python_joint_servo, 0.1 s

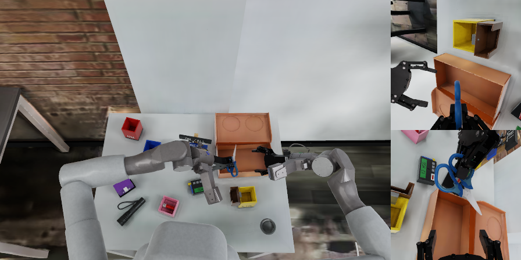R joints 76 83 -88 -98 28 -26 52, 412 -249 168, 25 72 -64, 84 17 52, 70. L joints -82 23 85 -101 10 -3 -52, 384 -145 188, 15 -63 -76, -10 76 -64, 8. Camera 15 -21 1214, 45 1 -89, 2 -100 0
right.servo_j([1.331, 1.456, -1.539, -1.711, 0.483, -0.452, 0.912])
right.gripper.move(0.070)
left.servo_j([-1.433, 0.393, 1.492, -1.759, 0.182, -0.059, -0.906])
left.gripper.move(0.008)

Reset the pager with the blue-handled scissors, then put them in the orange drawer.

right.servo_j([1.334, 1.467, -1.537, -1.713, 0.483, -0.454, 0.913])
left.servo_j([-1.502, 0.227, 1.573, -1.622, 0.321, -0.195, -0.924])
left.gripper.move(0.000)
